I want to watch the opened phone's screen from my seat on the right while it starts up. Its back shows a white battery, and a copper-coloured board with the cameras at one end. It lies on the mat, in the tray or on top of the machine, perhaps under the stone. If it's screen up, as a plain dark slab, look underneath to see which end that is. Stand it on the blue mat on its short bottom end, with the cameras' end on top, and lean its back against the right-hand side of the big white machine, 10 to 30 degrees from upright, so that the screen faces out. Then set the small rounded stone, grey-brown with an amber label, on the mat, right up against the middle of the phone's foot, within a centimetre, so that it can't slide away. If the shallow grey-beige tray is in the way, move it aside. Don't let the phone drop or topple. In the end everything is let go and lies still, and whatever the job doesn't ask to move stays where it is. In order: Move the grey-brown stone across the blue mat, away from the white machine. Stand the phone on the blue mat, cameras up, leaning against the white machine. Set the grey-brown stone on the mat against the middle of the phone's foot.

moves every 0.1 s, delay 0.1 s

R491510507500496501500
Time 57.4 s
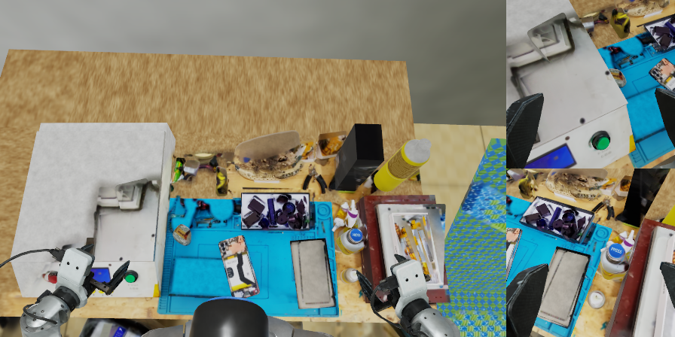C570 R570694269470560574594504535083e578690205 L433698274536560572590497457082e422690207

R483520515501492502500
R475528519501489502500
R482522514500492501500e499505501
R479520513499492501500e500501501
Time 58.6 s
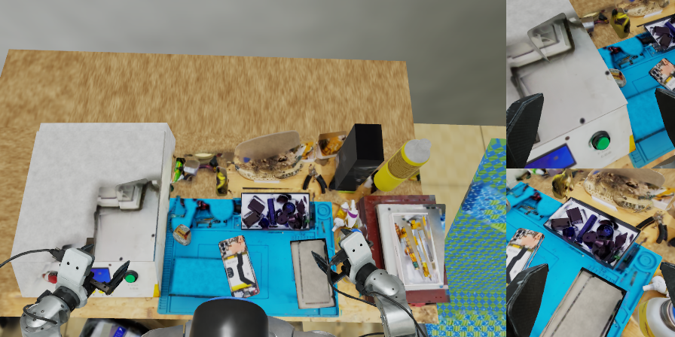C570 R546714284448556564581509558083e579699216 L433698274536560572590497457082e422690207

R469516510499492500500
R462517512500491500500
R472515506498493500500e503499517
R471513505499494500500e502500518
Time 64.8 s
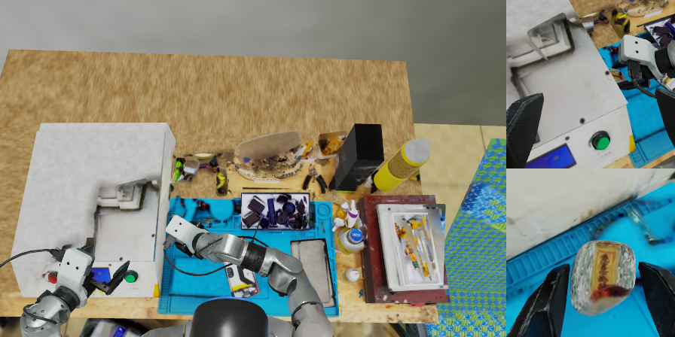C570 R457753294441574533549500587041e525713265 L433698274536560572590497457082e422690207

R501503499499500499460
R501502499499500499460
R501502499500500499460
R501496499
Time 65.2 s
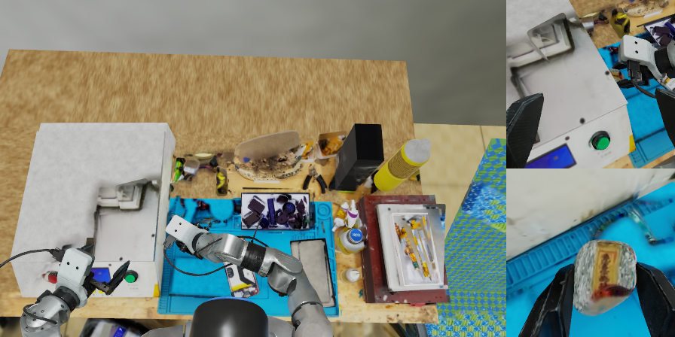C570 R457753294441574533549500587041e525712265 L433698274536560572590497457082e422690207

R501490499
R501476499
R499463500
R503473491500493503490
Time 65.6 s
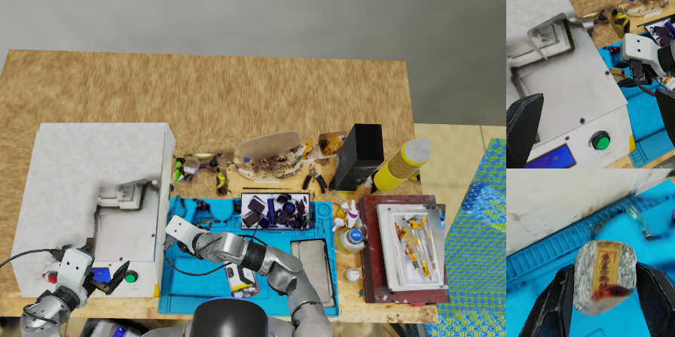C570 R458748294443576533549499587041e527712266 L433698274536560572590497457082e422690207

R511492479500486503490
R513502468500481502490
R511503462500478502490
R511500461500478502490
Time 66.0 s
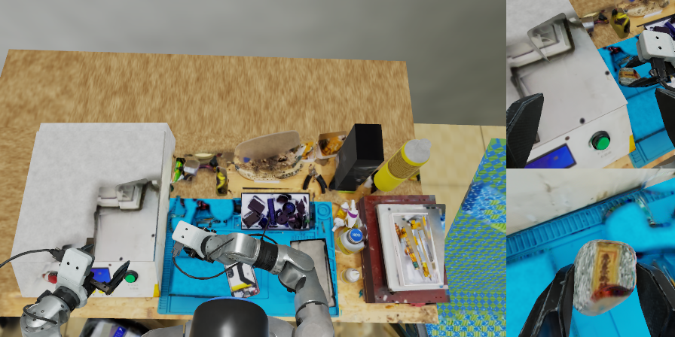C570 R464747285438576521533500595041e533712267 L433698274536560572590497457082e422690207

R511498463500480503490
R506496474501486503490
R505497481501489503490
R506499484501490503490
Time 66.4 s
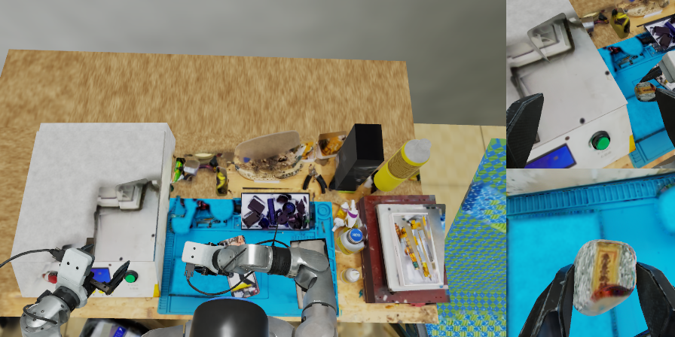C570 R468748275435576508514501599041e541712267 L433698274536560572590497457082e422690207

R507499485500491503490
R505499488501493502490
R501497491500495503490
R499500496500497503490
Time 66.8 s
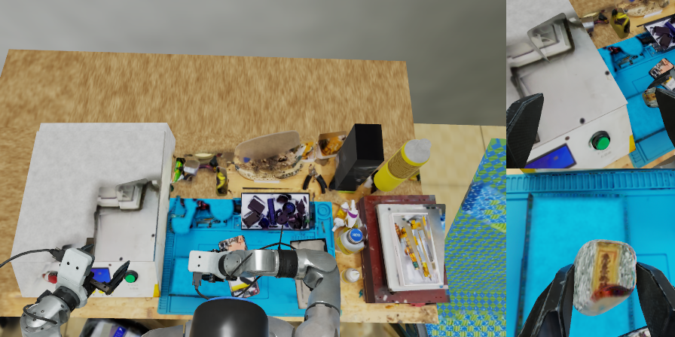C570 R472750270435576502504501600041e544711267 L433698274536560572590497457082e422690207

R498502500
R498504502
R499504502
R499504503
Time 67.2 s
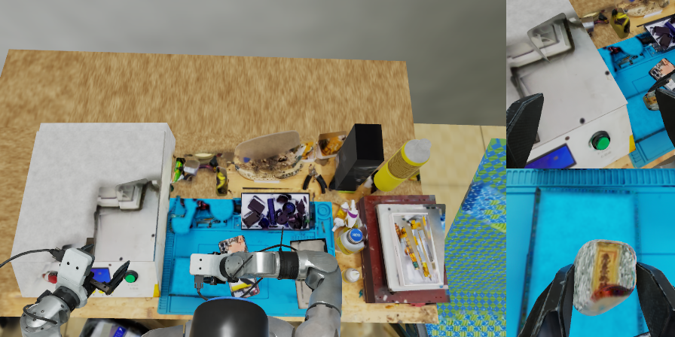C570 R472752269434575501503501600041e545712266 L433698274536560572590497457082e422690207

R498504503
R498502503
R500500503
R501500502
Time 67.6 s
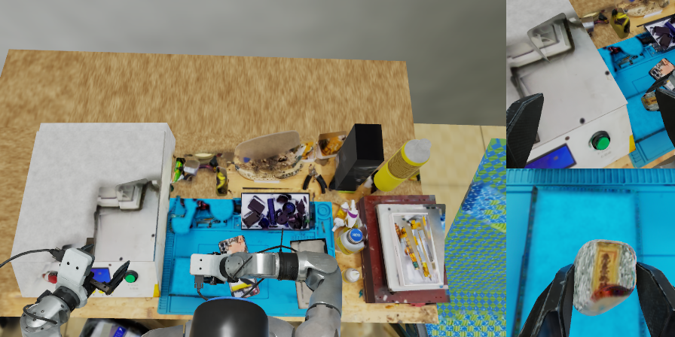C570 R471753270433574501503501600041e545712266 L433698274536560572590497457082e422690207

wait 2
R501500501500501500524 L511510503502508501500
R500500501500501500524 L523519506503516501500
R500500501500501500520 L521518505503514502500
R501492502 L524519504503516502500
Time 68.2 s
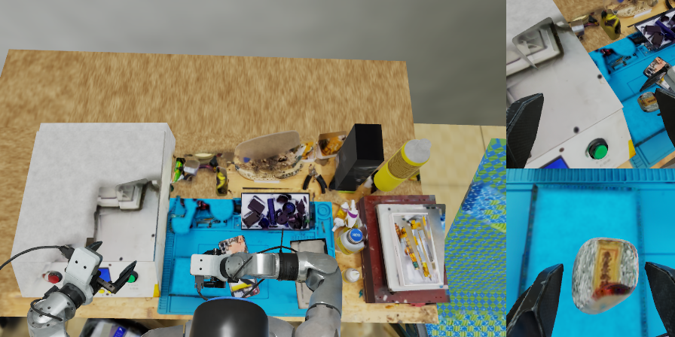C570 R472753270433574501503501600063e545712265 L439702276544558569584499446082e423693207

R503486501 L528522504503518502500
R502487500 L523518503503515502500
R504478499 L525519503503516502500
R506468500 L528522503503518502500
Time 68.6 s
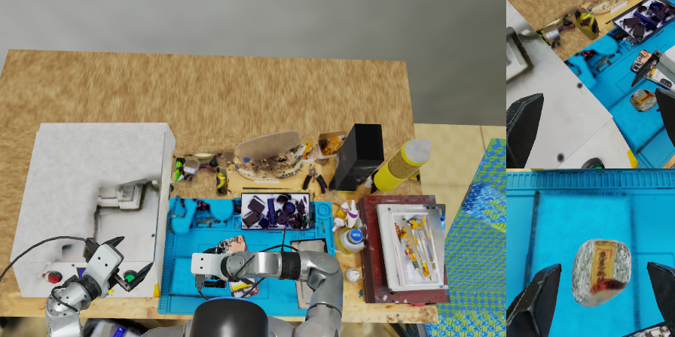C570 R473749270433574502504501600063e546711266 L446708277555556562574502433082e423696208

R505472499 L523518502503515502500
R517483503498502501500 L521517501502514503500
R529491510497506501500 L522516501503514503500
R537492514496508502500 L525517502503517503500
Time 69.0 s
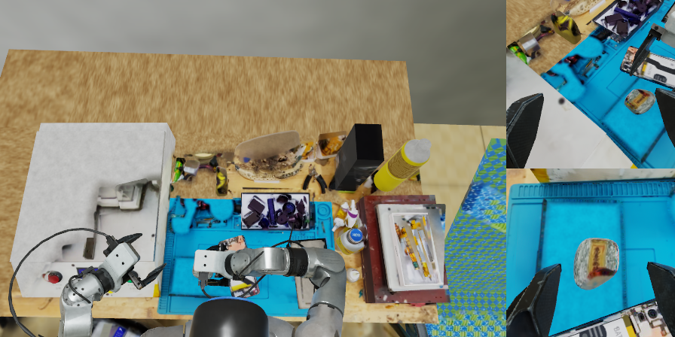C570 R480742273434575504509502600063e550708266 L453715279564555554561506421082e422698210

R520492506497504503500 L518512501502512502500e497497507
R521492506497505503500 L517512500502512503500
R525491506496506503500 L518513501503512503500
R536490511496509503500 L523514502504515503500
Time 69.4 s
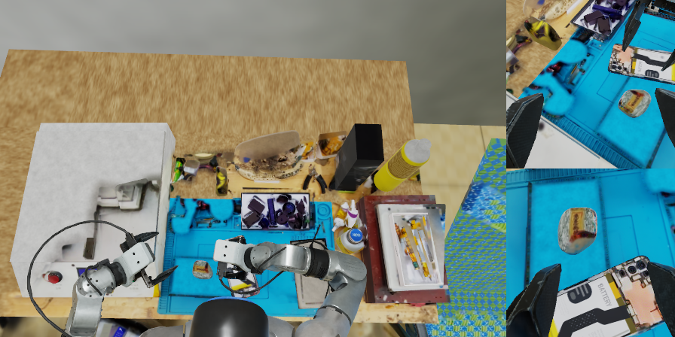C570 R490741276433574506517507598063e561705262 L460719279570556544548509413082e421698214

R534488510496508504500 L524515500503516504500
R536489510496508503500 L523515499503517504500
R536489510496508502500 L522515499503516504500
R521491506498505502500 L515510499502510503500
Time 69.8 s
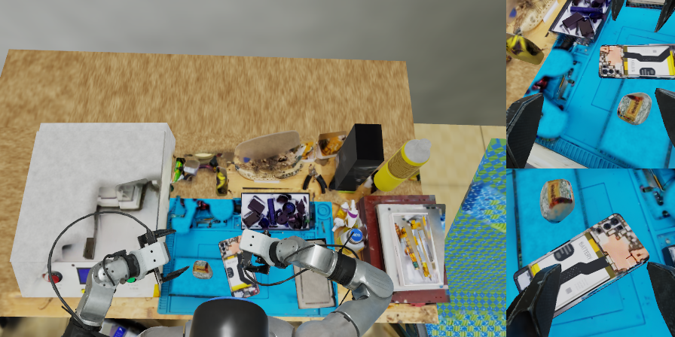C570 R504738280433574509527513595063e571701255 L467724280575558533530514406082e420698220

R521491507499505502500e511494485 L515510497501511503500
R528491507498507502500e513491481 L517509497502513504500
R540490511498509500500 L520511497503516505500
R526491510500506501500 L513509497502510503500
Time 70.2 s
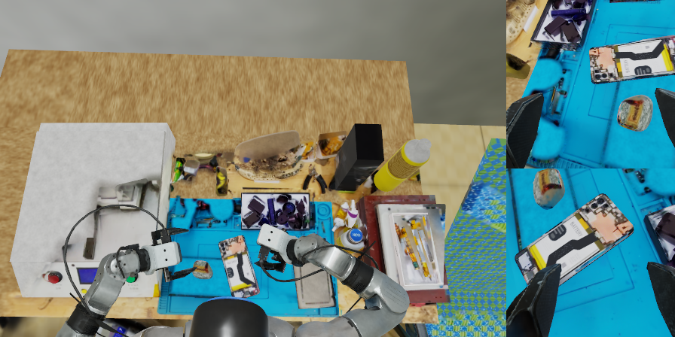C570 R514736281433574511534517592063e576697248 L473727280576561524516518403082e419697226

R525491509500506501500 L513509495501510503500
R530491507499507501500 L514508495502512504500
R541490508498509499500 L517508496503515506500
R526492507499506500500 L511507495502510504500
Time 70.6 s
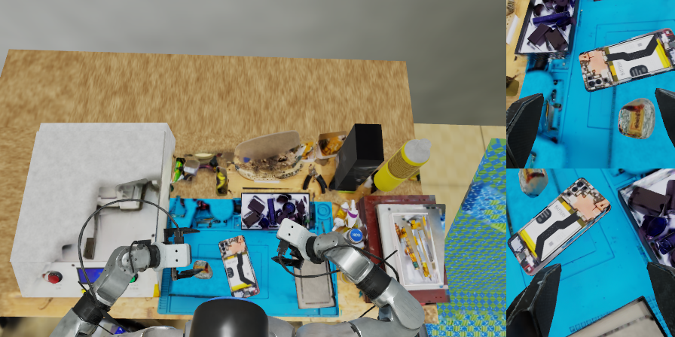C570 R525734283435574514541519589063e580692243 L477730280576563515502521402082e419697232

R511494506 L513509492501513506500
R502497504 L517510491502517507500
R502498503 L522511491504522510500
R502498503 L521516487501522511500
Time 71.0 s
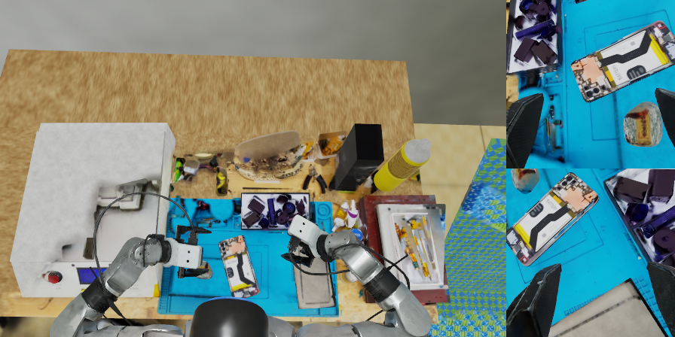C570 R527733284435574515543519588063e581689241 L483732279573568504483524405082e420699240

R502498503 L519515487502523512500
R502499503 L517515487502522512500
R501499502 L515514490503522512500
L513513491503521513500
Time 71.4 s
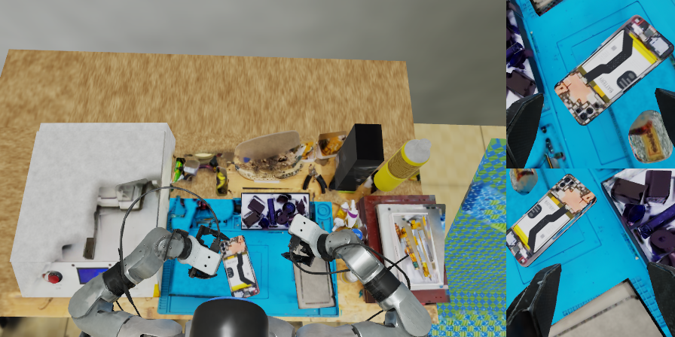C570 R527733285435574516544519588063e581689241 L490736276563577488455523414082e426703251

L512512492503522513500
L511513493503521513500
L509512495504521512500
L508512494504522512500e521491526
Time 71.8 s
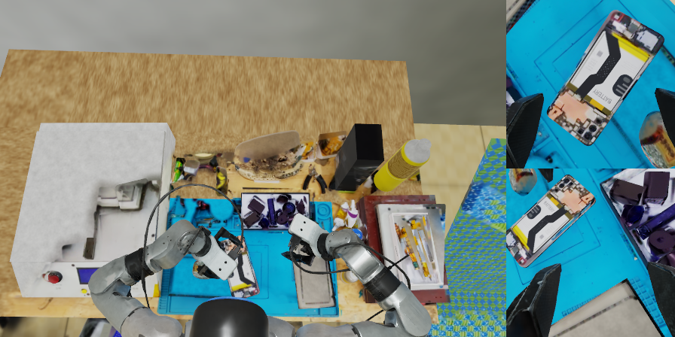C570 R527732285435574516544519588063e581689241 L495740273547585475432517429082e433705261

L506510496504523512500e521487525
L505511494503523512500
L504511495502523511500
L502510498503522511500
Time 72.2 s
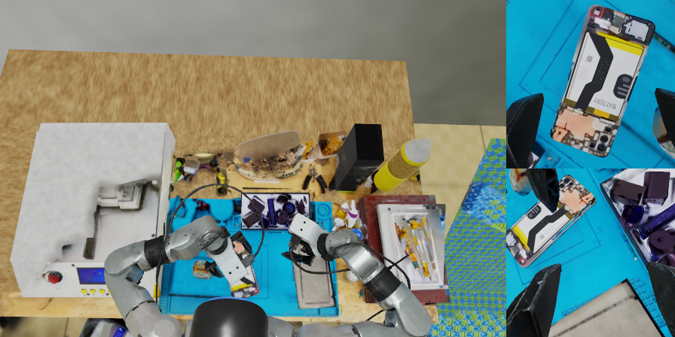C570 R527732285435574516544519588063e581689241 L497744272527591468414508450082e440703269

L501508501503517508500e518486515
L500507502503512506500e512484512
L500506501501508503500
L502505498500507502500
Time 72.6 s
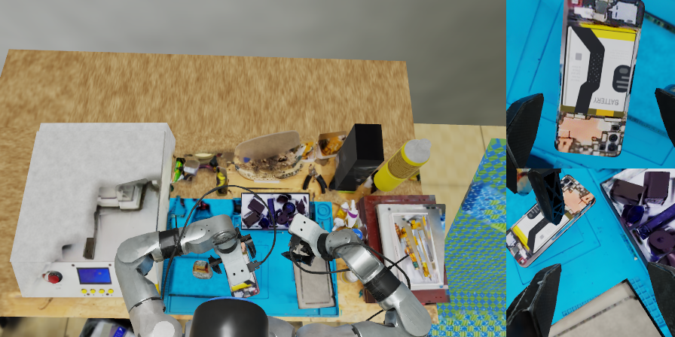C570 R527732285435574516544519588063e581689241 L496748273513593467407500464082e445700273

L503503499501506501500
L503502501502506502500e509487508
L503501503502506501500e508483508
L502499501501504500500
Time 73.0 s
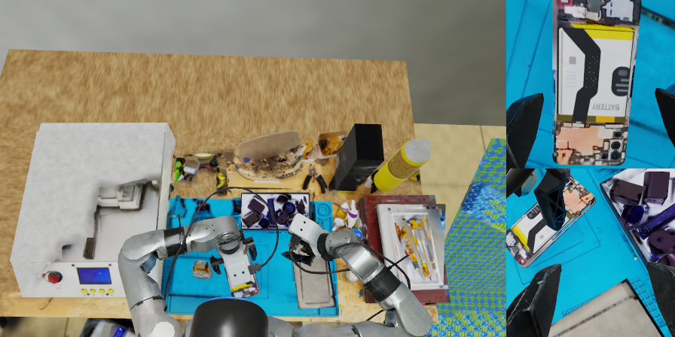C570 R527732285435574516544519588063e581689241 L496750273508594467405498470082e447699275

L502499497
L503496499
L503495500
L504495500
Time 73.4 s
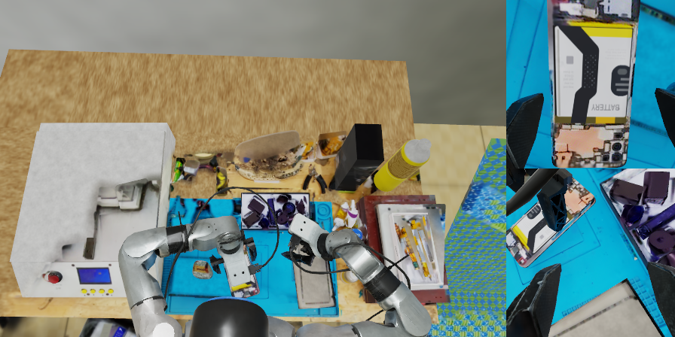C570 R527732285435574516544519588063e581689241 L496750272508594466404497471082e448697276

L503496500
L502498500
L501498500
hold
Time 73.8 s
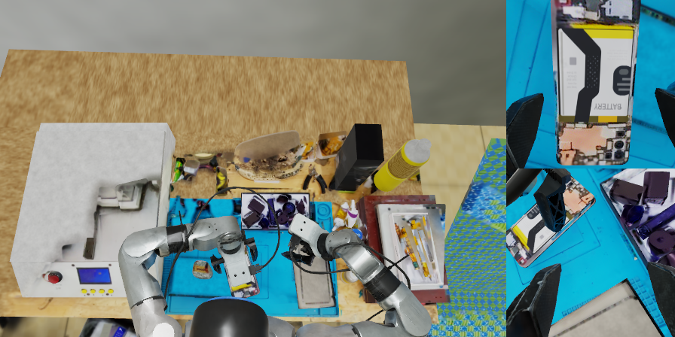C570 R527732285435574516544519588063e581689241 L497750272508594466404498472082e448697276

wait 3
L501503502
L501505503
L501507503500501500500
L500509501e505497502
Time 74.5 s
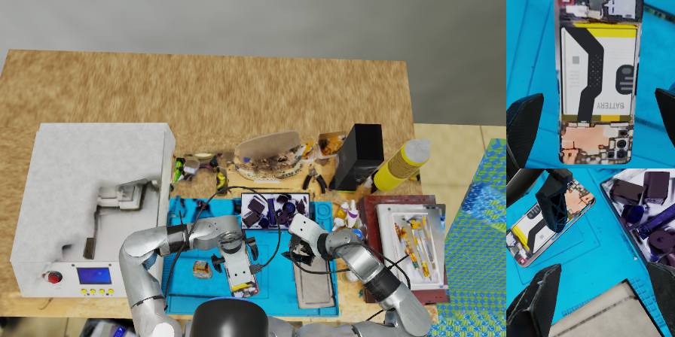C570 R527732285435574516544519588063e581689241 L498750273509594466404499472082e449696276

L499511500e505496503
L498509500
L499509498
L499508499
